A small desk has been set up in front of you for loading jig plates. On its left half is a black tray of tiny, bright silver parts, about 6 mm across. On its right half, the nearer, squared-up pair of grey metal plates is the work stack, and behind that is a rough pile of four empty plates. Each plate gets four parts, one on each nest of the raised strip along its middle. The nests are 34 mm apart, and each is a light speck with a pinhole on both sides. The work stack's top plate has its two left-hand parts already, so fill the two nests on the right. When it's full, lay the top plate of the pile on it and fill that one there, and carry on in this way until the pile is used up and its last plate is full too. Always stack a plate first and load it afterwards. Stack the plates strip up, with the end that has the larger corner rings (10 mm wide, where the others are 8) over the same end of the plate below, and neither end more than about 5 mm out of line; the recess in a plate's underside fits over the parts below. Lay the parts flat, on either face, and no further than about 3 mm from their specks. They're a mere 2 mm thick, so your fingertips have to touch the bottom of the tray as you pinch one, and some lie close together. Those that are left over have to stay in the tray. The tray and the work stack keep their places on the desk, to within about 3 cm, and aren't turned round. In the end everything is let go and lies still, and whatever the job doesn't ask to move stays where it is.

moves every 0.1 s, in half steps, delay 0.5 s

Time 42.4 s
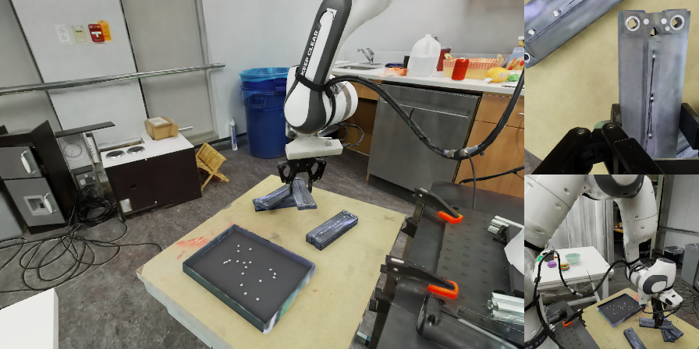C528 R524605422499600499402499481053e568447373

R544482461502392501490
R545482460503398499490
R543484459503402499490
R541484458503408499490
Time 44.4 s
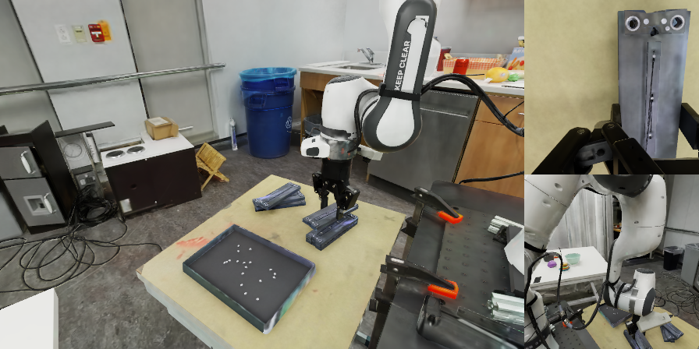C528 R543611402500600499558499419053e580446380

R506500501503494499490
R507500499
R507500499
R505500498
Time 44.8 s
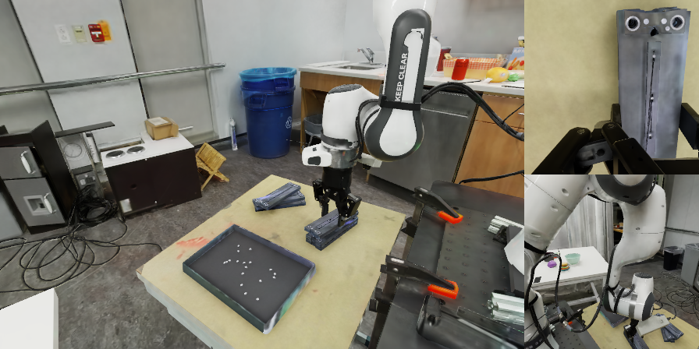C528 R543616400500600498561498421053e577449381

R504500497
hold
R502502496
R502504496
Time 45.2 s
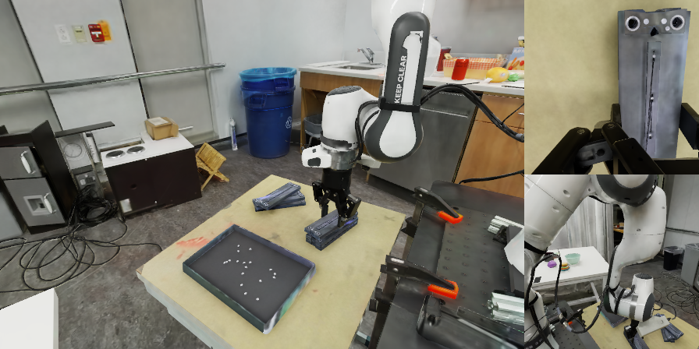C528 R544616401500600498562499422053e576450381

R502504496
R501506498
R500506500
R499506502
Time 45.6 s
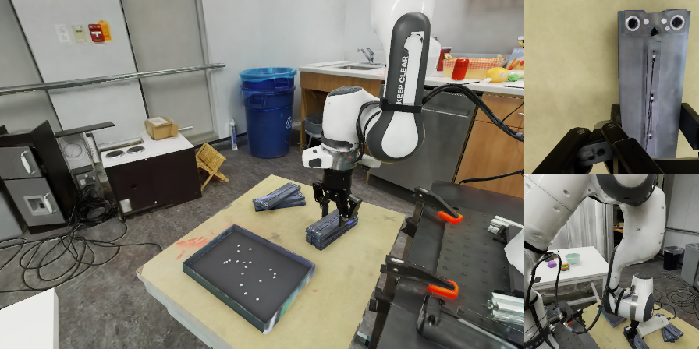C528 R544616401500600499564499423054e575450381

R499506502
R497506501
R497504501
hold
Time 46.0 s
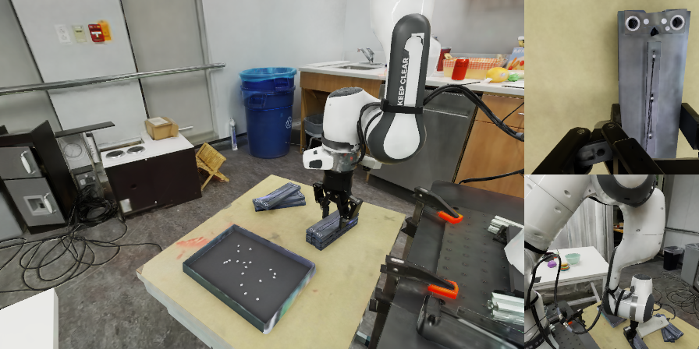C528 R544617400501600499564499423054e574450381

hold
hold
R499502502500502500535
R499502502500502500535
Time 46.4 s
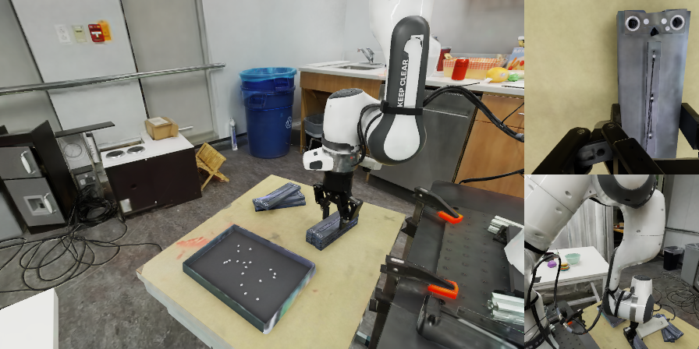C528 R544618400501600499564499423054e574451381

R499500502500500500535
R500502500500500500528
R502476496500500500520
R502452496500500500511
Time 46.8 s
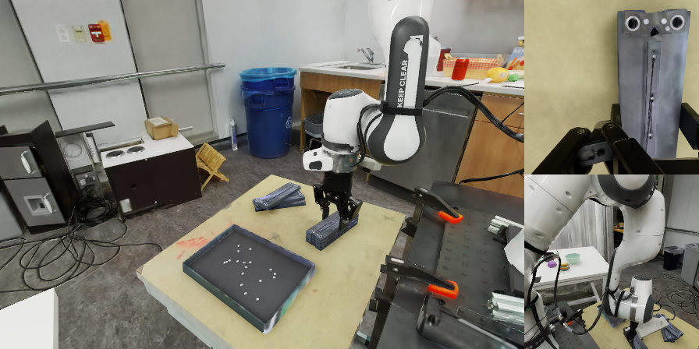C528 R544618400501600499563499423054e574451381

R480428477500506500460
R461406458498512499460
R439414429500524496460
R421430407499534493460
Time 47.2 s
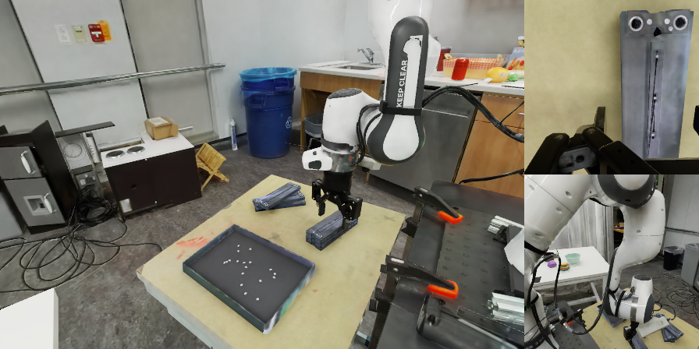C528 R544618401500600499563499422081e574451381

R412452394499546493460
R405470386497556492460
R404482387497568492466
R404490392497576492475
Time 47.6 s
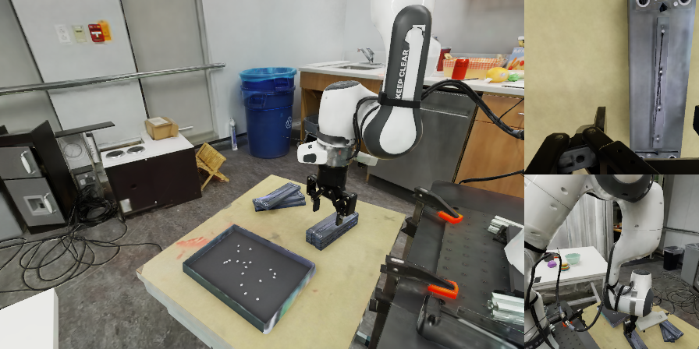C528 R538612399497600500561501421072e575447378

R401498402500578491484
R400508405500578491493
R406530415500572491500
R415552424499564493500
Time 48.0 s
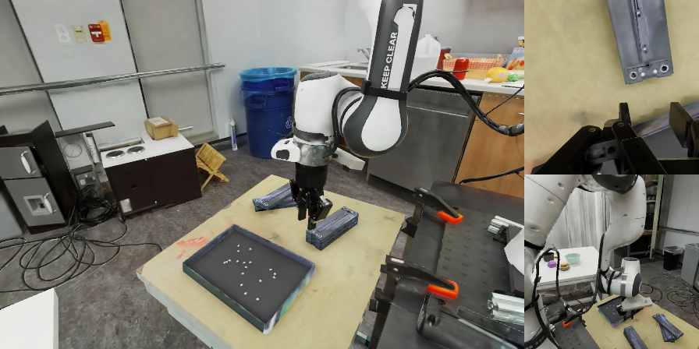C528 R521606384496600499542501409036e569442369

R441570448499554493500
R464580469499544493500
R486574488499530493500
R496564500498518495500
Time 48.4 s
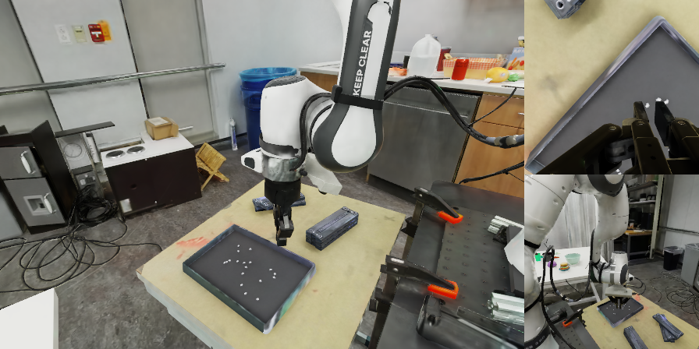C528 R504605368497600499505499400015e558443358

R500550504497510496500
R500538504499508497500
R501524503498506499500
R501514498
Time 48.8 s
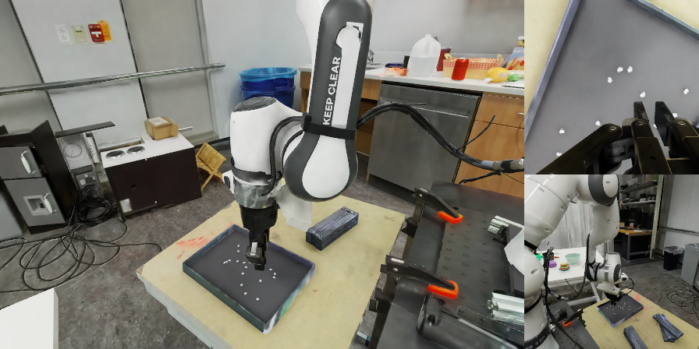C528 R494613358498600500480500402015e548449351

R504508497
R504506497
R505506498
R505506498
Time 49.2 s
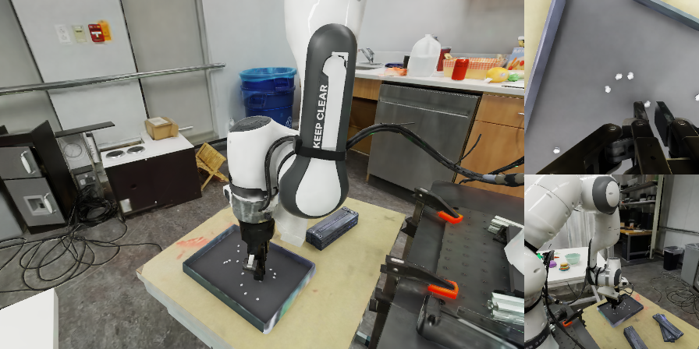C528 R493620359499600500475500403015e544455351

R504506497
R504506497
R504506497
R504508497
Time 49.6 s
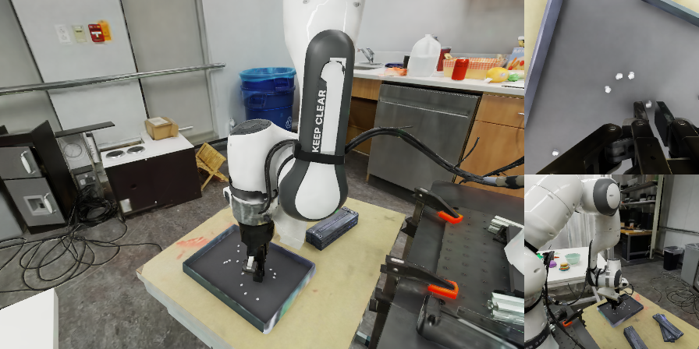C528 R493621359499600500475499403015e543457351

R503508499
R502508501
R501508503
R501508503
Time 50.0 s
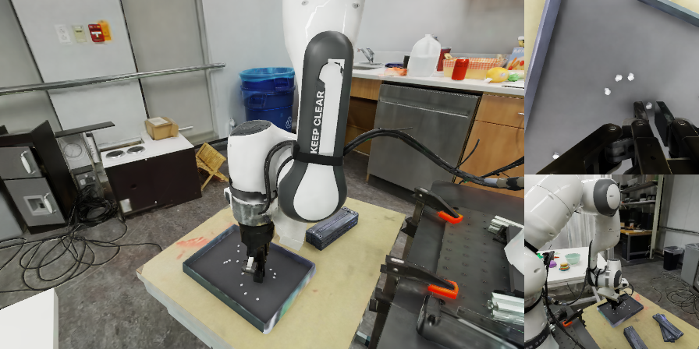C528 R493621359499600499473499404015e543457351

R501504503
hold
hold
hold
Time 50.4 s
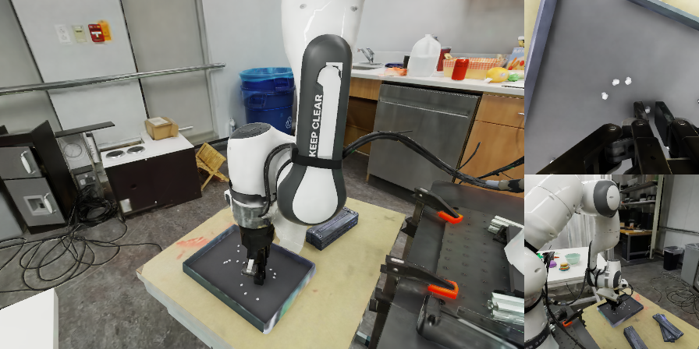C528 R493622358499600499472499404015e543458351

R501500503500496500484
R501500503500498500484
R500500500500498500487
hold
R501472498
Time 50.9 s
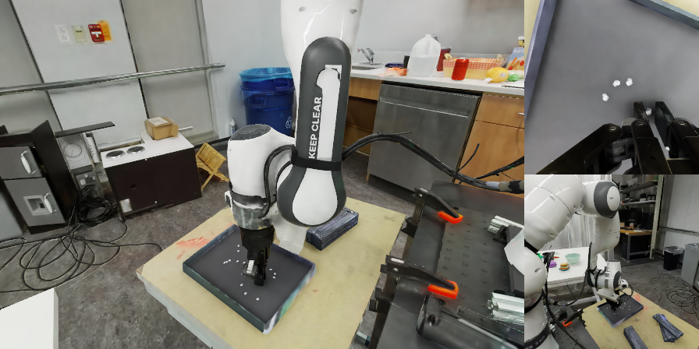C528 R493623358500600499472499404015e542458351

R500444500
R528414521500506500496
R558388540499510497496
R603394567497518496496
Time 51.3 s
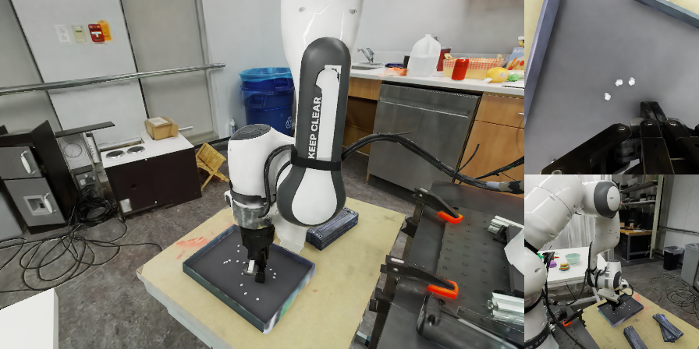C528 R493623359499600499474499404004e542458351

R635408587498524495496
R656432595498532495496
R658450595497536496496
R654464590496542498496
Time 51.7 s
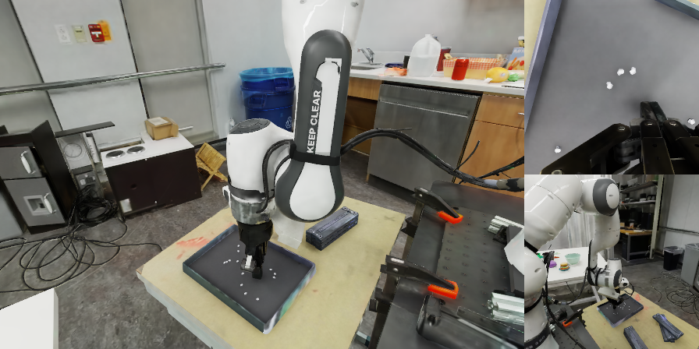C528 R492619360498600500473499404004e545455351

R648472589497544501496
R643478589497546501496
R641478590499546502496
R634482589499542502496
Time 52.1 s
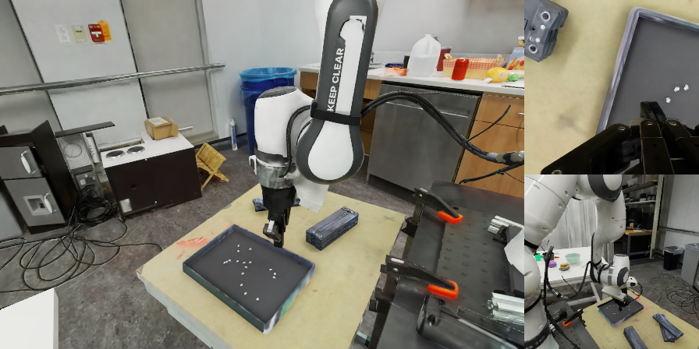C528 R508609375499600500461500408004e555445357

R631486587499538502496
R610494570499530502496
R592500557499526502496
R560512532497516501496
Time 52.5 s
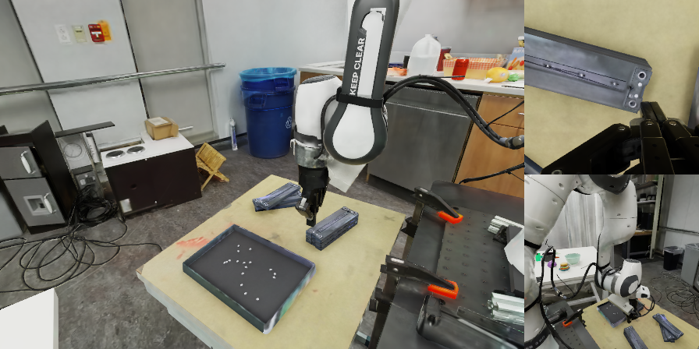C528 R529608391500600500441500419004e565442365

R536524513497510501496
R513530500
R502532496
R499524497
